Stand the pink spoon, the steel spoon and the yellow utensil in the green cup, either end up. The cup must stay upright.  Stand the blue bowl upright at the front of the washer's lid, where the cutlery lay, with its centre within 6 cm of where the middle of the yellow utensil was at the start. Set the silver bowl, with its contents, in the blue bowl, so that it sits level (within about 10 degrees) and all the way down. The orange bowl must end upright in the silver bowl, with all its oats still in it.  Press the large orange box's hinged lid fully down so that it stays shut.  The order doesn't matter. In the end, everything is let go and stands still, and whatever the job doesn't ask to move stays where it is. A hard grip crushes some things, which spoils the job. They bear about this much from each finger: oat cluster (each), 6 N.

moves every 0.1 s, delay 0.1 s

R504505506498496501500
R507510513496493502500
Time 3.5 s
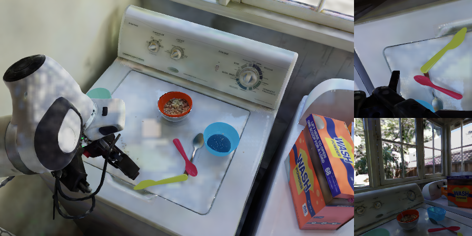C553 R466663343531595502429522566085e428571226

R515520527493485503460
R524527539490479505460
R533536554486472507460
R538543564484468509463
R540549571483465511473
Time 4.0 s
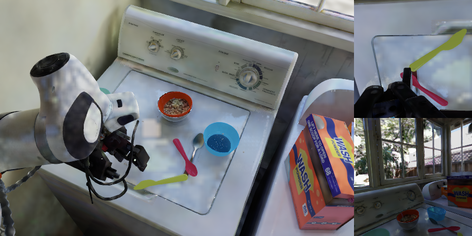C553 R471671351528596500415525546059e436568240

R541552575483464512482
R540553576484463513492
R540552577485463513500
R539550574487464513500
R538547570487466512500
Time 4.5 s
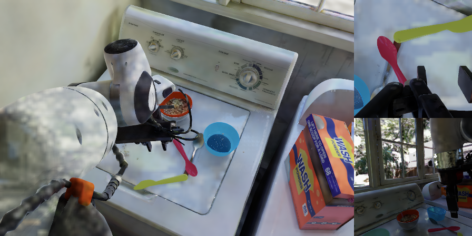C553 R485689374516598492401516499037e458571273

R533539560489470511500
R529533553491474509500
R523523541493480507500
R518516532495485505500
R513507521496490503500
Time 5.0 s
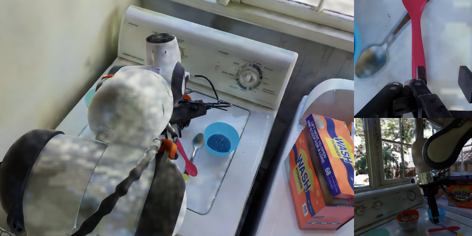C553 R494703392508599485406502466037e473585295

R508501513497494501500
R505497507498496500500
R503496504498497500500
R502496502
R502496502
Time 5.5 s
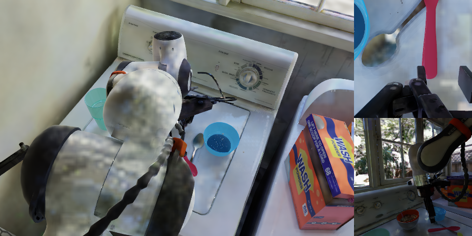C553 R496705396506599484408500461037e476590299

R502498502
R502500502
hold
hold
hold
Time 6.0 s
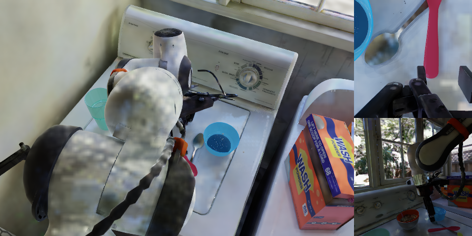C553 R497704396507598483409499459037e476591299

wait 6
R500506499
R500514499
R500524499
R500533500
R500536502
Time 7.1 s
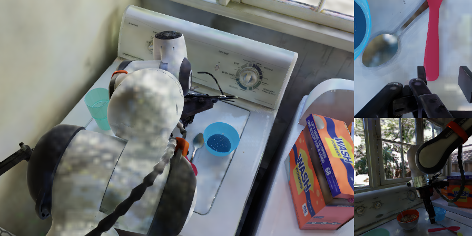C553 R497707396507598482409498458037e477592300

R501535503
R501528503502503499500
R501521503503503498500
R501514503503503498500
R501510503502503498500
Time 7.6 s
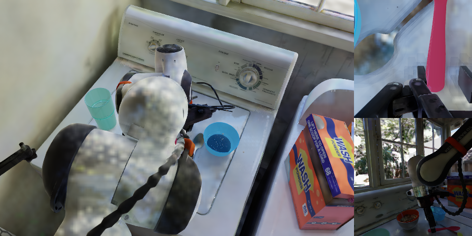C553 R497717396506598481410497457037e479596304

R501510502502503498500
R502510502502503498500
R502511502502503498500
R502512502502503499500
R502510502502503499500
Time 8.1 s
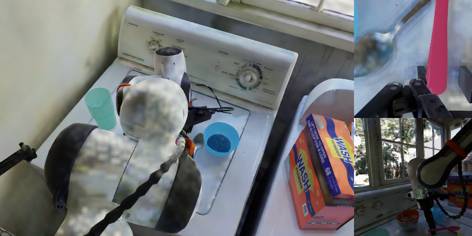C553 R497720396506598481409498458037e479597304

R502508503503502499500
R502507503503502499500
R502507503503502499500
R502507502502502499500
R502507501502502499500
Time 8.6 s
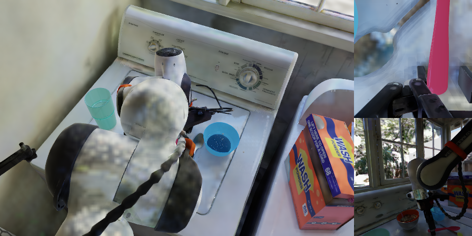C553 R497720396506598482409498458037e479597304

R501507500502502499464
R500507499501502499464
R499507498501502499466
R495508496499501500475
R494508495499501500480
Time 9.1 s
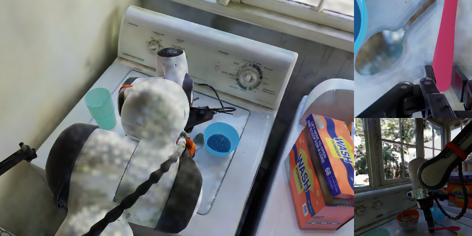C553 R499720398508598484409500459021e479597304

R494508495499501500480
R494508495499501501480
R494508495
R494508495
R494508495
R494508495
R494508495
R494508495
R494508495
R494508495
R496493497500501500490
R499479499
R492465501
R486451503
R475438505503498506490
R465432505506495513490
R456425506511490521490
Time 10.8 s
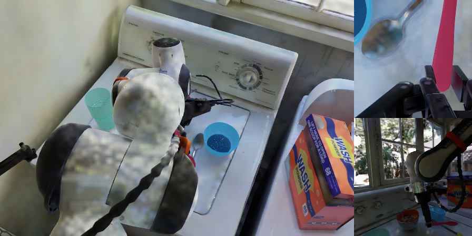C553 R495710401507599487409501458021e477594302

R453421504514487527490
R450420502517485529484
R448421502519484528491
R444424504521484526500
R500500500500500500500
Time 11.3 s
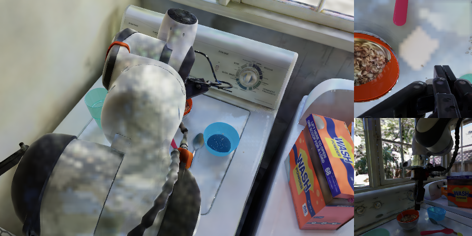C553 R478683408474596506419482444001e477585292

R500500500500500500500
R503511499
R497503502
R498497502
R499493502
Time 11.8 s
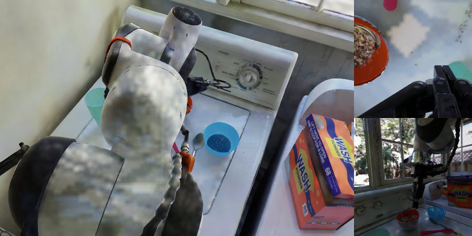C553 R476683408471595508420480443001e477584290

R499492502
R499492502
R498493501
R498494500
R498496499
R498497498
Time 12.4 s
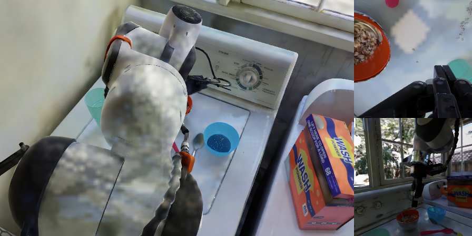C553 R476681409471595509420481443001e477584290

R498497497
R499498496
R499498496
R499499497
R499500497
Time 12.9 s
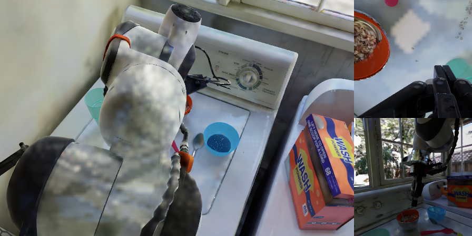C553 R476681409471595509420481442001e477584290

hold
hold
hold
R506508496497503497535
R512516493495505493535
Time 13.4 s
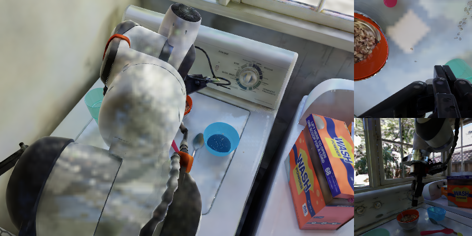C553 R476681409471595508420481442002e477584290

R526532487490510485533
R538544483486513477524
R537553484487513476515
R531557489489512478506
R522550495493508484500
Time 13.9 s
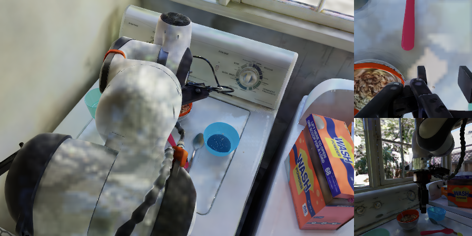C553 R485691402490599497411490456036e476585292

R517542501496506488500
R512528505499503492500
R508517508500501494500
R506510509501500496500
R504507510502500496500
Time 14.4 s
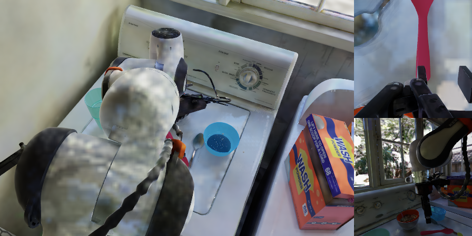C553 R489702399500600491408496462036e475588297

R504507510502500497500
R504507510502500497500
R503507508
R502506506
R501504505
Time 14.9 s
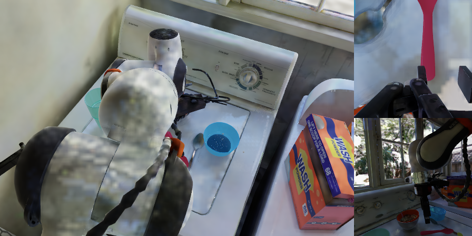C553 R490703400502600492407499462036e475588297

R501502503
R501500502
hold
hold
hold
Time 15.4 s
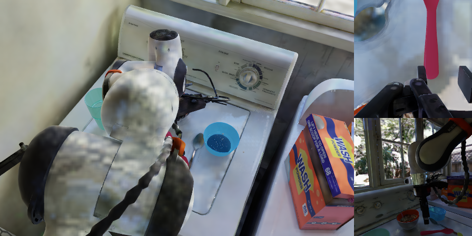C553 R491704402502600493407499462036e475589298

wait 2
R499507499499498500500
R500515499
R500525499499496500500
R500532500500495500500
R500533501500496500500
R500531500500496500500
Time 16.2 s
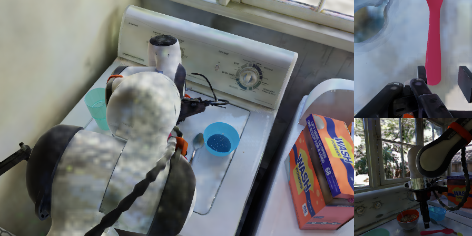C553 R491710402503600492408500460036e476592300

R500524500
R500517501
R500511501
R500507501
R500506501
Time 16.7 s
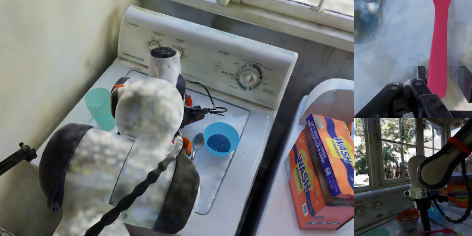C553 R490719401503600491409499458036e478595303

R500506501
R500506501
R501507501
R501505501
R501505501
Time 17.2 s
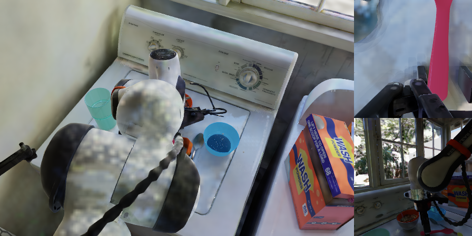C553 R490720401503600491409499458036e478596304

R501505501
R501504501
R501505501
R501505501
R500505500501500500465
R500504500500500500465
R499504499500500500467
R500500500500500500477
R500500500500500500481
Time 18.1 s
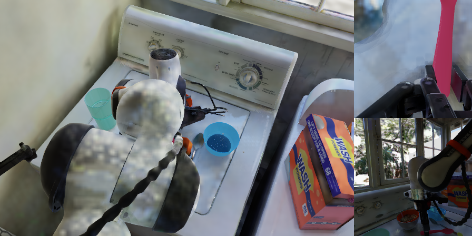C553 R491720402504600493409500458020e478596304

R500500500500500500481
R500500500500500500481
R500490500501500501490
R499480500501499502490
R494467502505496509490
R488455502509493515490
R475436503514489523490
R466423502518486528490
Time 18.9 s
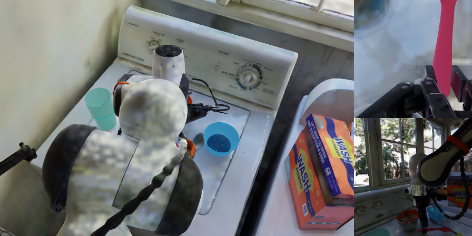C553 R489715405496600498411496455020e480595301

R456415501521485529490
R450412500522484527490
R445414500523485524490
R441417500523486523490
R438421501523487521490
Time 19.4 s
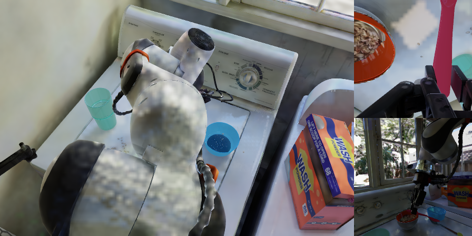C553 R475686412459589521425480437020e485587289

R437425502524488520490
R435430504526489520490
R433434505527489520490
R431444506529490520490
R429451509531491521490
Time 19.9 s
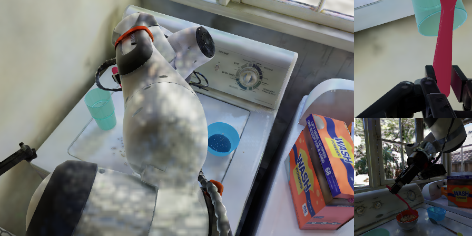C553 R451659418432563538440483422020e486583281

R434468510530493521490
R441481509529494520490
R456490506524496517490
R467493504520497515490
R481490502513498510490
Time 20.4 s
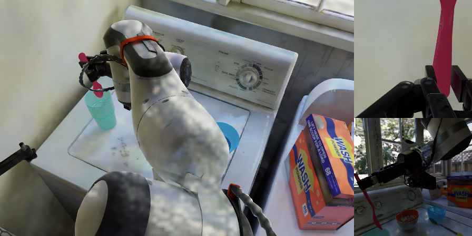C553 R430652422419532548448498414020e496590282

R489488501509499506490
R493485499506499503490
R494483499504500501490
R495482498504500500490
R496483498503500499490
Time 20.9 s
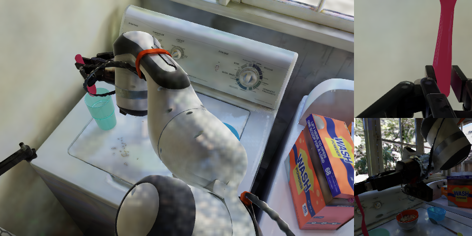C553 R427653423416522549449500414020e503599284

R497487497
R499494497
R500499497
R500502496
R500503496
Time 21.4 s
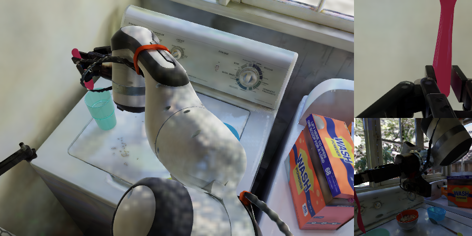C553 R426648424416520551449502414020e502597283

R500504496
R500504497
R500503498
R500502499
hold
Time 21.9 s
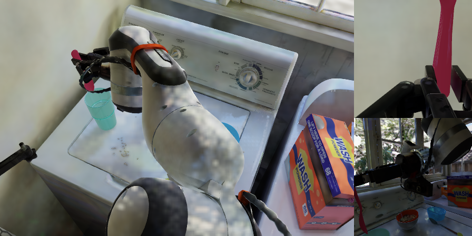C553 R426649423416522550449503414020e501596283

hold
hold
hold
hold
hold
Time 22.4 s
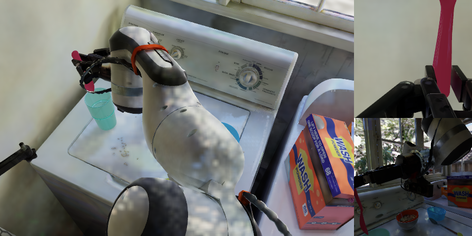C553 R426649422416522550449502414020e501596283

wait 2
R501509502500500499490
R501519502
R502536503500499497490
R500548503500499496490
R499556503501499497490
R498560503
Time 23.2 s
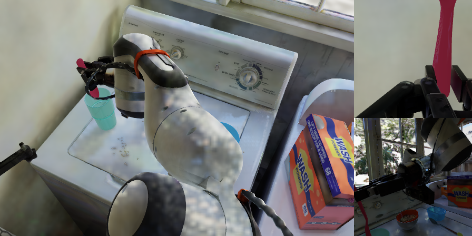C553 R428658422417525550449502414020e502598285

R497556503
R496552504
R495542504
R494535505
R494528506
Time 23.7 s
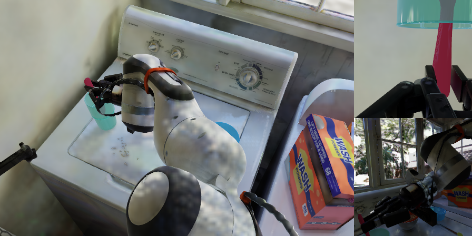C553 R429675421417526549450503414020e505605289

R494525507
R493518507
R493513508
R492509507
R493508507
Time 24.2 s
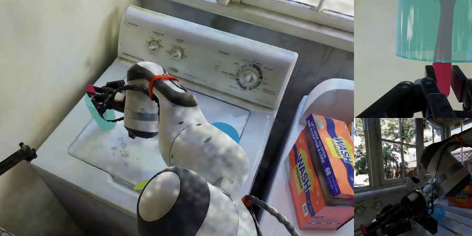C553 R430681421417525549450503414020e507609291

R493508506501500499514
R493508506501500499514
R493507506501500500514
R494504504501500501508
R497501503
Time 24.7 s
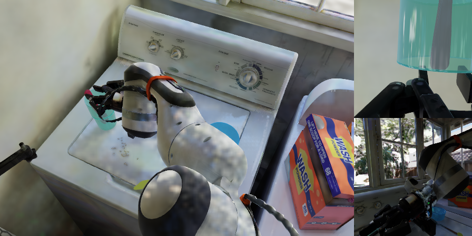C553 R428683422417526549450504414033e507611292

hold
R501497500
R501496499
R501497498
R501498498
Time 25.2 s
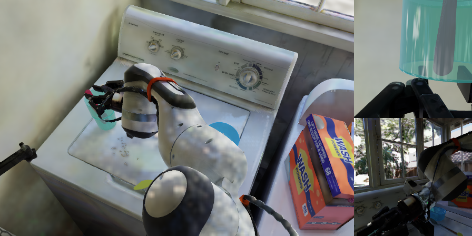C553 R427684423417525550450504414034e508614293

R501499497
R501500497
R500501497
R500501497
R499501496
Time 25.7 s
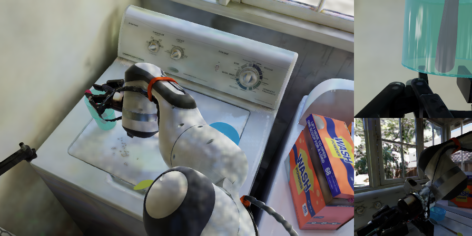C553 R428683424417525550449504414034e508614293

R499501497
R499500497
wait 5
R507493496
R514485492498500499500
R522477486492501500500
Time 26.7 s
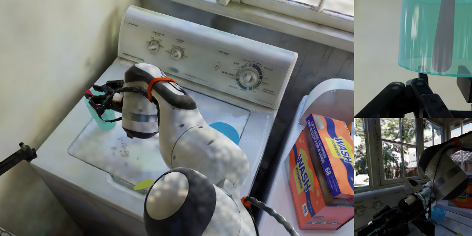C553 R428683423417525550449504414034e508612291

R526472481485503501500
R529474476470507502500
R530477471459510502500
R532486467450514502500
R536495463446517500500
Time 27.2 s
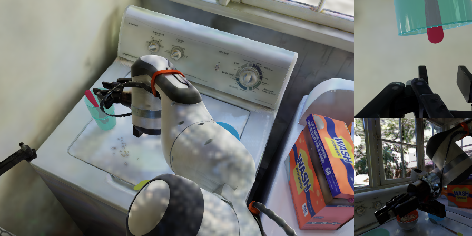C553 R437674418419530549445485418034e506602284

R542505460445521499500
R546510457445524498500
R548517455447528497500
R549521455449531497500
R548526454451534496500
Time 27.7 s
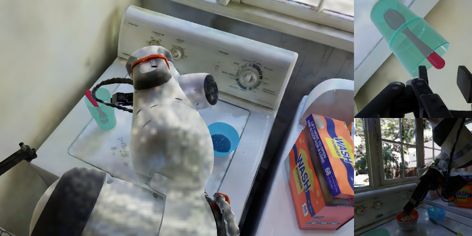C553 R455677404430561538429439466034e486581277

R547529453453536496500
R546532452455538495500
R546533452457540495500
R545534452460542494500
R544534453462544492500
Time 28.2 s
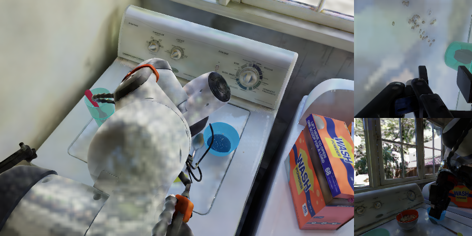C553 R475689387450583524426444537034e475574274

R543533455465545491500
R542532457468546489500
R537528464474542488500
R531524469478538488500
R521517477484530491500
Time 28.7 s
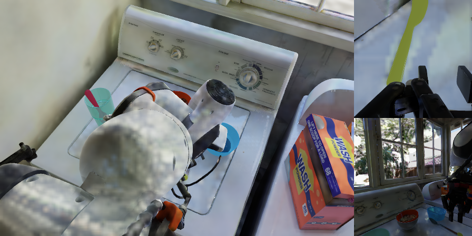C553 R493700370471595508457479588034e472573273

R514513484488523493500
R505508491493515496500
R500506496496509498500
R497505499498504499500
R496505500498502499500
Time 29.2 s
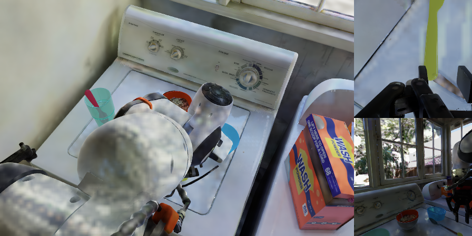C553 R499703365479598503478492597034e471573273

R495505501
R495505501
R497504501
R499503501
R501503501
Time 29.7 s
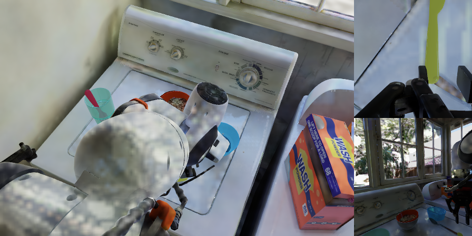C553 R498704364480598502479494598034e470573273

R501502501
R500502502
R500502502
R500502502
R500501502
hold
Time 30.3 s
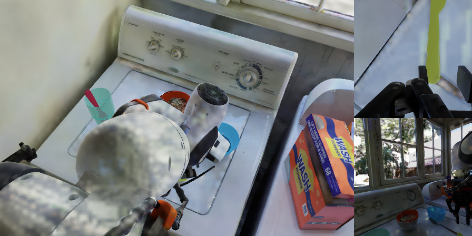C553 R498704364480598501479494598034e471573273

R500499502
R500499502
R500499502
R500507502
R499515503
R498525503
R497532503
R497534502
